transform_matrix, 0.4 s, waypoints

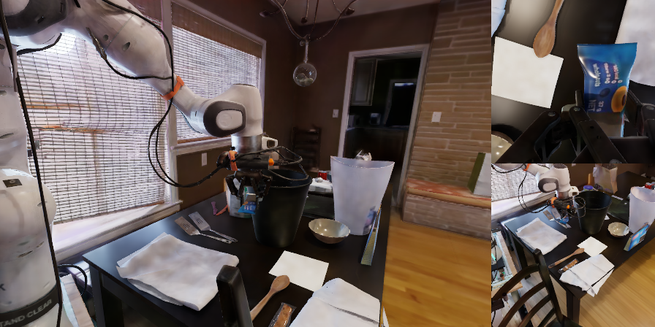R 513 -129 256, 10 0 -100, -53 84 -5, 44. Camera 13 -596 538, 70 68 -22, 70 -71 2
matrix: -0.840 -0.533 0.097 0.513 -0.536 0.844 0.003 -0.129 -0.083 -0.049 -0.995 0.256; gripper: 0.044

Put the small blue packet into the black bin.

matrix: -0.873 -0.459 0.165 0.652 -0.466 0.884 -0.008 -0.079 -0.142 -0.084 -0.986 0.334; gripper: 0.004
